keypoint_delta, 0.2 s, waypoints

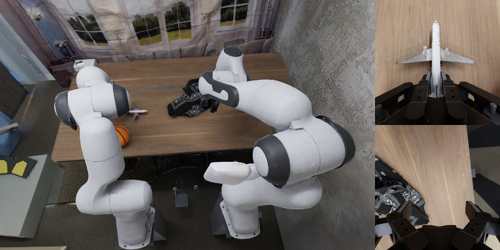R 114 876 639, -13 99 2, -16 0 -99, 84. L -370 1081 737, 43 90 3, 10 -2 -99, 14. Camera 1129, -1 86 51, 100 1 0

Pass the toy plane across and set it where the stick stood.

R500500499501499505500499496 L497512504507495521509494494
